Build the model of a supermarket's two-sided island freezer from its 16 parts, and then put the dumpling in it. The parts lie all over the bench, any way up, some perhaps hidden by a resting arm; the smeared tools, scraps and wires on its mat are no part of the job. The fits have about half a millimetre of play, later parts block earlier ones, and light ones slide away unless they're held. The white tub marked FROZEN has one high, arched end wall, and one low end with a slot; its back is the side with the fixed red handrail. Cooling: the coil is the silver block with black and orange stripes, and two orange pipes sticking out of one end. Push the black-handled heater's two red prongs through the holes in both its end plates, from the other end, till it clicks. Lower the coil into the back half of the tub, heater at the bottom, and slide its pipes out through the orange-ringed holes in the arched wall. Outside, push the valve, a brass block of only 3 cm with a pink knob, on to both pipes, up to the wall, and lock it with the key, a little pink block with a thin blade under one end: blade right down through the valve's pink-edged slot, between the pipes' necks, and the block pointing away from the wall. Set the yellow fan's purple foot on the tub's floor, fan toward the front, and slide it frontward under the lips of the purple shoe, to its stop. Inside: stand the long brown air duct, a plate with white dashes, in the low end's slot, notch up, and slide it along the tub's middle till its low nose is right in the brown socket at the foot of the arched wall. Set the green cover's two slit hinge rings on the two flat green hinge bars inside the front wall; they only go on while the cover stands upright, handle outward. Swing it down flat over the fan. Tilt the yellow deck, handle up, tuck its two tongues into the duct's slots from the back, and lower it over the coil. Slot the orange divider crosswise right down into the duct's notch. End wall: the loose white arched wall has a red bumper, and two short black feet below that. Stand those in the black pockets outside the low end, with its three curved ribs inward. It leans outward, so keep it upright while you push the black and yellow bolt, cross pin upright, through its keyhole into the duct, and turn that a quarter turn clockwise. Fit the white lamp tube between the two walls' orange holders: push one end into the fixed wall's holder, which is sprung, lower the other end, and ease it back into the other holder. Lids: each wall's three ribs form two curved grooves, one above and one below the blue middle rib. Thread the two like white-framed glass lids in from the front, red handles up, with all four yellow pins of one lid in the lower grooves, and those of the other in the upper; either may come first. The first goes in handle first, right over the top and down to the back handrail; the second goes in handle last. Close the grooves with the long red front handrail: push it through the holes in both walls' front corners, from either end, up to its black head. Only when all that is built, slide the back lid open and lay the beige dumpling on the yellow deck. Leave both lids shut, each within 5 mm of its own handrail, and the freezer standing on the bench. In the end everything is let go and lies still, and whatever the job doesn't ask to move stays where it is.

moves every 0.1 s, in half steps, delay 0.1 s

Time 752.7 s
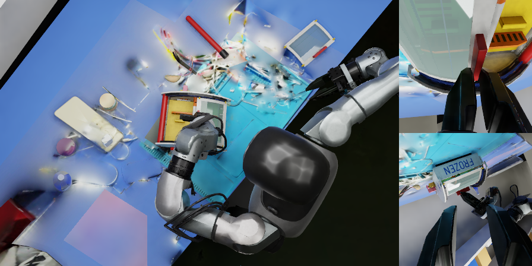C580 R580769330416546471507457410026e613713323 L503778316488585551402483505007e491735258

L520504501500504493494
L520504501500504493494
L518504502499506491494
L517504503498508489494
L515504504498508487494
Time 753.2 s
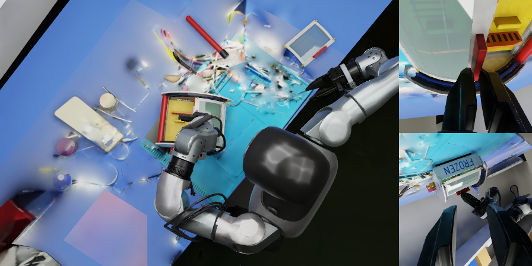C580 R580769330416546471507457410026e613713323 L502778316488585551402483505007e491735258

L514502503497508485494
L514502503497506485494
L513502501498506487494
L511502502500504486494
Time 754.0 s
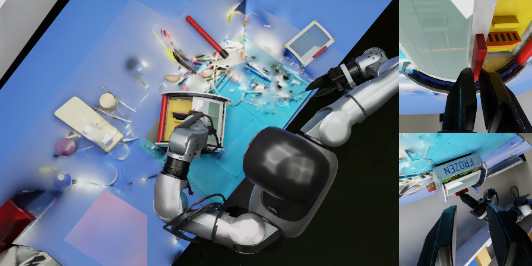C580 R580769330416546471507457410026e613713323 L500778317495586551401490508007e490733257

L510504501500504486494
L510504501500504486494
L511502502498504487494
L514502500499504488494
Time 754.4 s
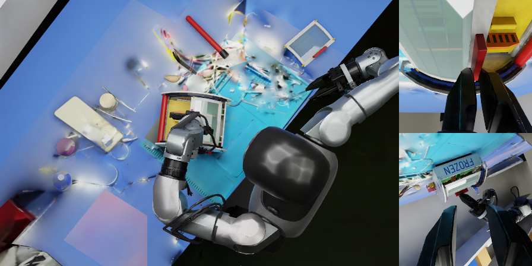C580 R580769330416546471507457410026e613713323 L499778317498586550401493508007e490733256

L517504501499504491494
L517502501500504493494
L517502501500504493494
L518502502500504493494
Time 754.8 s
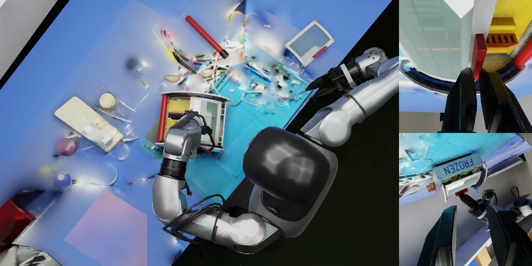C580 R580769330416546471507457410026e613713323 L499778317499587550400495508007e490733256

L517502501500504493494
L517504501500504493494
L517502501500504493494
L517502501500504493494
L517502501500504493494
L519502499500504493494
L517502501500502493494
L517502501500502493494
L517502501499502491514
L520502501500504493510
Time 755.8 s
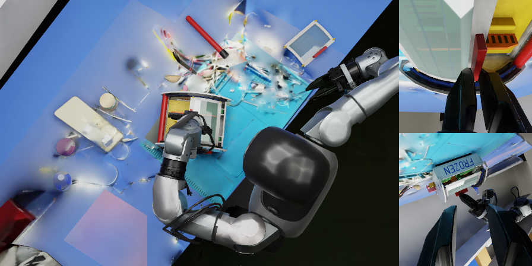C580 R580769330416546471507457410026e613713323 L499778317499587550400495508007e490733256

L524504501499506488506
L532504501499508488500
L533504499498508487500
L533504499498508487500
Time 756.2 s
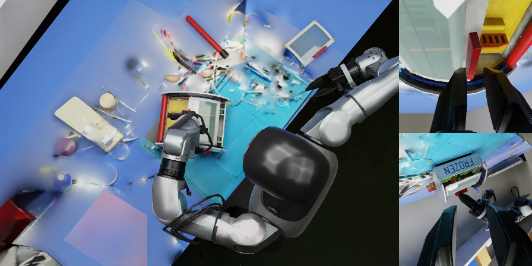C580 R580769330416546471507457410026e613713323 L496778317496586550400492506016e490732256

L524506501498508487500
L516508502498508487500
L507510503499508488500
L502510503498508489500
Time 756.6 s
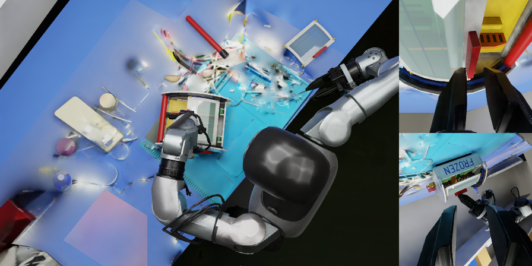C580 R580769330416546471507457410026e613713323 L496778317497586550400492506016e490732256

L502512503501508490500
L503512505501508490500
L504514507501508490500
L504516507499508491500
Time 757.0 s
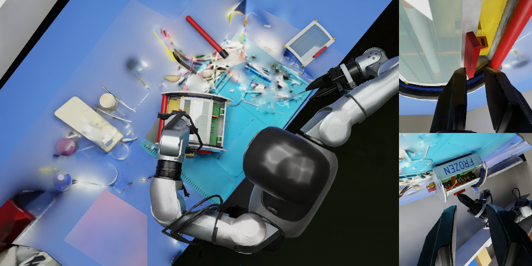C580 R580769330416546471507457410026e613713323 L489779317495586550401491506016e489731255

L504516507500506493500
L504516507500506493500e499484503
L504516507502508492500e499480503
L506520506501508490500
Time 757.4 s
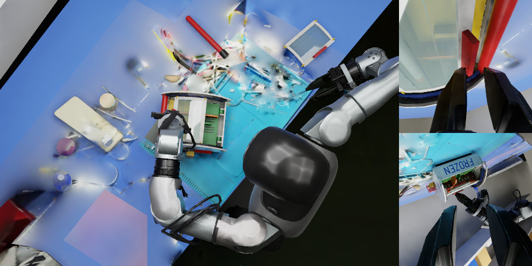C580 R580769330416546471507457410026e613713323 L485780318492586550401487506016e489729256

L514526503498508487500
L517526503497508488500
L519522507499508488500
L522520507499508488500e504490509
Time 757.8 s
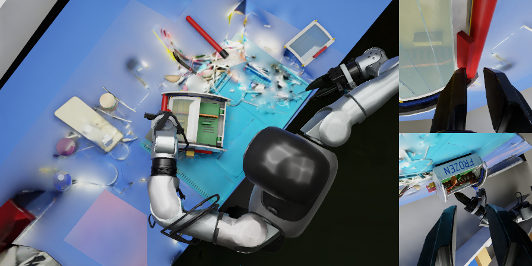C580 R580769330416546471507457410026e613713323 L480782318490586550401486506016e489727256

L522520507499508488500e502486511
L524524503498508487500
L526524502500508486500
L532516505500508486500
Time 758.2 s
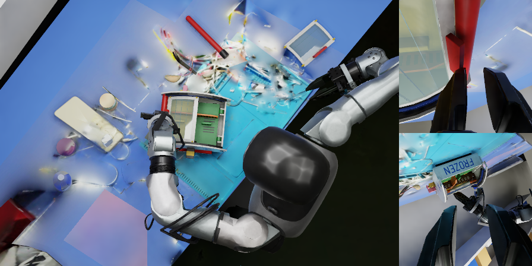C580 R580769330416546471507457410026e613713323 L477783319489586550402483506016e489725256

L535516503498508487500
L535516503498508487500
L535514503498508487500
L538514503498508487500
L538514503497508485500
L538514503497508485500
L538514503497508485500
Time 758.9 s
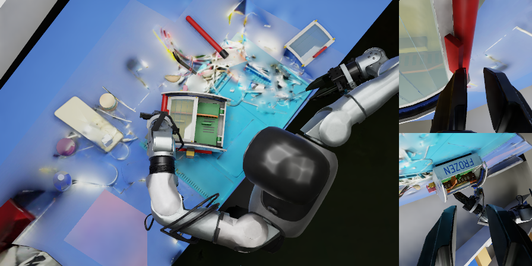C580 R580769330416546471507457410026e613713323 L477783319489585551402484506016e489725256

L537514502498508487500
L537514502498508487500
L537514502498508487500
L535514503497508485500
L535514503497508485500
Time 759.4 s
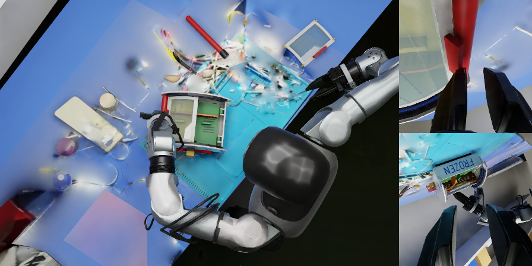C580 R580769330416546471507457410026e613713323 L477783319489585551402483506016e489725257

L527508501498506489500
L522502500500504493500
L523504502500506493518
L527506501499506491518
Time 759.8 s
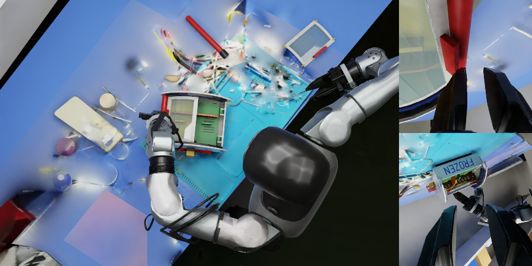C580 R580769330416546471507457410026e613713323 L476783319488585551402483505016e489725256

L532508505499506488510
L534510504498508487500
L535510503498508487500
L535510503498508487500
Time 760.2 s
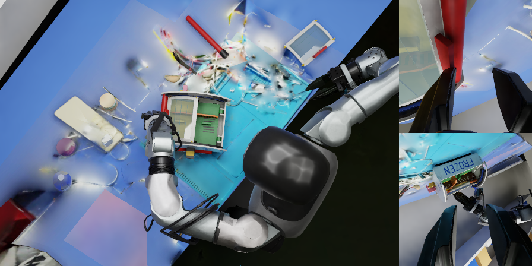C580 R580769330416546471507457410026e613713323 L475782318486585551402481505034e489725256

L535510503498508487500
L536500496498506487500
L536488488498506487500
L538478484498506487500e496470486
L540476485498508487500e498468487
L541494489497508485500
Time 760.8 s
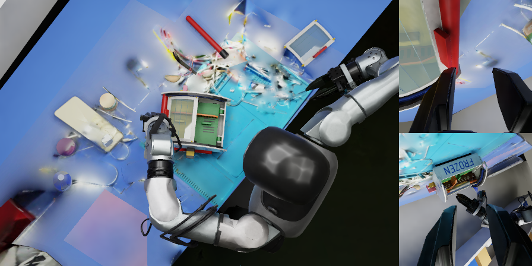C580 R580769330416546471507457410026e613713323 L474777316484584551402479504034e488721254

L541510497496508483500
L537514502497508485500
L534512504498508487500
L534512504498508487500
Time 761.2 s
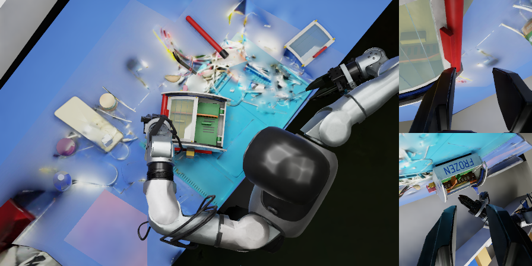C580 R580769330416546471507457410026e613713323 L475776315485585551402480505034e488719252

L534512504498508487500
L534512504498508487500
L534512504500508486500
L527510504499506488500
L524508503501504490500
L522510500499504491500
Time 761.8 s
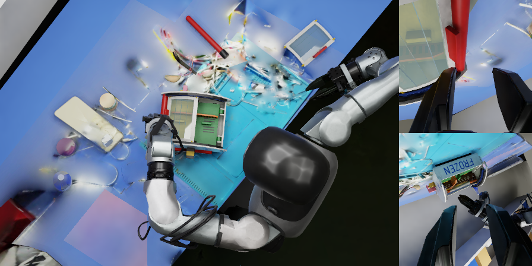C580 R580769330416546471507457410026e613713323 L476777315488585551402482506034e488719253

L523510502498504489500
L520510501499504491500
L520510501499504491500
L522510500499504491500
L522510500499504491500
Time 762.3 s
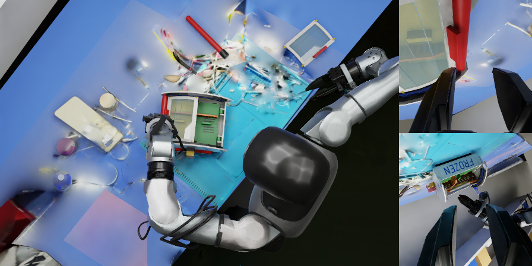C580 R580769330416546471507457410026e613713323 L477777315488585551402482507034e488719253

L522510500499504491500
L520510501499502491500
L519510499499502491500
L520510501499504491500
R489494505499510506500 L520510501499504491500
R477490508498522511500 L520508501499504491500
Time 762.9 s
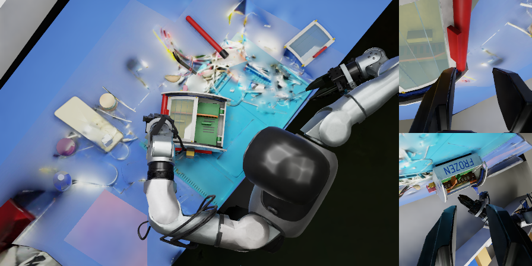C580 R580769330416546471507457410026e613713323 L477777315488585551402482506034e488719253

R473486513497526514500 L522510500498504489500
R471488514497524514500 L522510500499504491500
R471488517494524513500 L520508501499504491500
R468490517494524513500 L520508501499504491500
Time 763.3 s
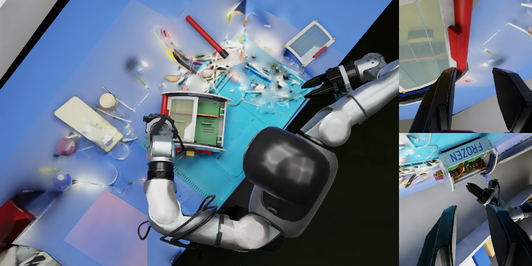C580 R576767332410540482498456410026e614713322 L477777315488585551402482506034e488719253

R472490516493520512500 L520510501499504491500
R472492516493516512500 L520510501499504491500
R471494517492514510500 L520510501499504491500
R469496518491514508500 L520510501499504491500
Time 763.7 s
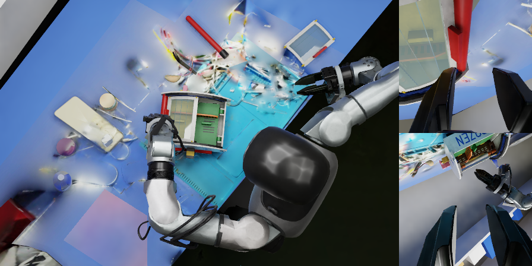C580 R572766334406533491492452413026e615714322 L477777315488585551402482506034e488719253

R469496516488514508500 L520510501499502491500
R468496517489514509500 L520508501499504491500
R474496512493510507500 L517506501500502493500
R476498514493508504505 L516506502498502494500
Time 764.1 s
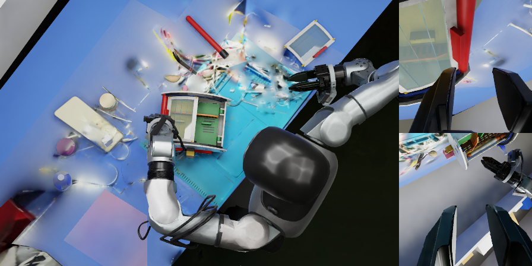C580 R567766337404528496488447416026e614715322 L478777315489585551402483507034e488719253

R474500515492506503505 L516506502498502494500
R468500517491506504500 L513506501498502494500
R468500517489506502500 L512504499499502496500
R468500517489506502500 L513504501499502496500
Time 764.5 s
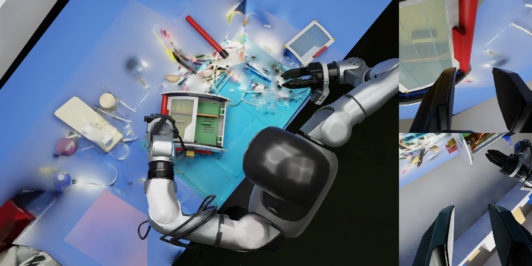C580 R563766340404526499485443419030e613716324 L478777315489585551402484507034e488719253

R468498517491506504500 L513506501498504494500
R468498517491506504500 L513504501498502494500
R473498513492506503500 L513504501499502496500
R471500514492504503500 L513504501
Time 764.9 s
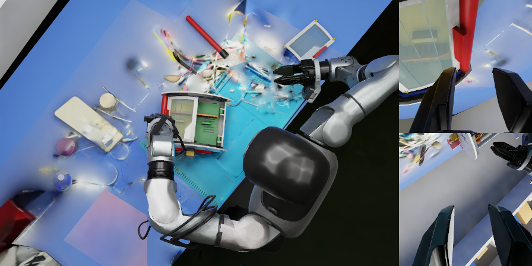C580 R558766342403525501483439423030e612717326 L478777315490586551401484507034e488719253

R469500516493502500500 L513504501
R469502518492502498500 L512504499498502494500
R469504518493502497500 L512504499498502494500
R466502518493502500500 L512504499499502496500
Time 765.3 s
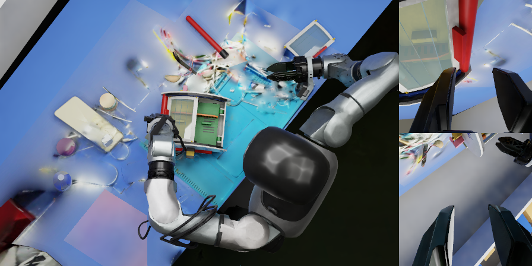C580 R554767345403526501482436425030e610718327 L478777315489585551402484507034e488719253

R469502518493502497500 L510504501
R469502518493502497500 L510504501
R472502516494502499500 L507504500
R472502516496502498506 L507504500
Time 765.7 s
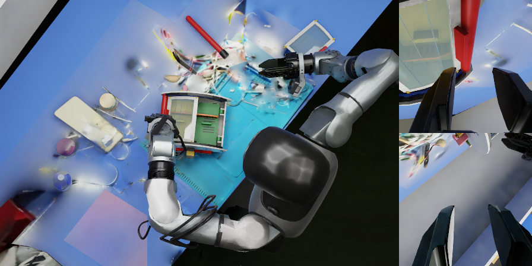C580 R549768348404527502480433429030e608719329 L478777315490586551402484507034e488719253

R472504519497502495506 L507504500
R470504520496502493500 L510504501
R468502521497500495500 L510504501
R467502519497500495500 L510504501
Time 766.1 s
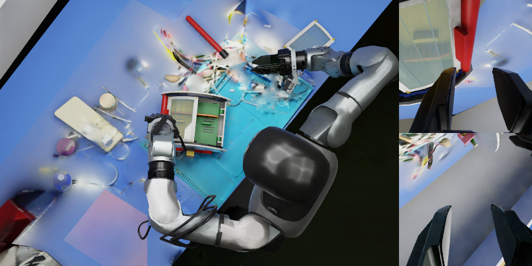C580 R544769351405530502477431431035e606721331 L478777315490586551402484507034e488719253

R467502519497500495500 L509504499
R470504520496502493500 L507504500
R472502519497502495500 L506502501
R472502519498502494500 L506502501
